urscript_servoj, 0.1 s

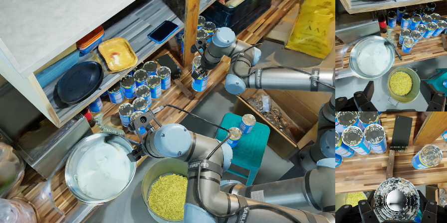R joints -56 -103 -98 -55 84 26, 609 -91 206, 29 3 -96, 12 -99 0, 75. L joints -46 -54 -110 -85 73 40, 375 364 412, 47 0 -88, 1 -100 0, 88. Camera 26 530 1263, 41 -30 -86, -60 -80 0
servoj([-0.9814, -1.7934, -1.7162, -0.9554, 1.4636, 0.4529]) # right
rq_move(36) # right
servoj([-0.7976, -0.9489, -1.9230, -1.4846, 1.2664, 0.7007]) # left
rq_move(0) # left

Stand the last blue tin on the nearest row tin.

servoj([-0.9884, -1.7452, -1.7384, -0.9789, 1.4650, 0.4455]) # right
rq_move(152) # right
